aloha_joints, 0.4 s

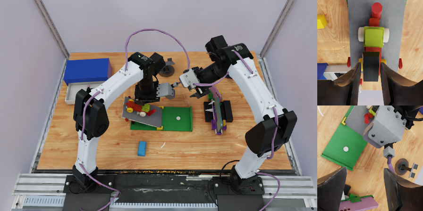R joints 20 97 105 -82 -43 -102, 302 -96 269, -5 71 -70, 80 45 40, 57. L joints -37 118 112 -81 1 55, 325 94 151, 3 -5 -100, -100 4 -3, 26. Camera -196 -4 958, 52 2 -85, 1 -100 -2
[-0.645, 2.056, 1.962, -1.422, 0.017, 0.968, 0.28, 0.347, 1.695, 1.837, -1.432, -0.757, -1.775, 0.62]

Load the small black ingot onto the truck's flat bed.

[-0.643, 2.068, 1.964, -1.421, 0.019, 0.966, 0.00, 0.347, 1.696, 1.837, -1.432, -0.757, -1.775, 0.63]
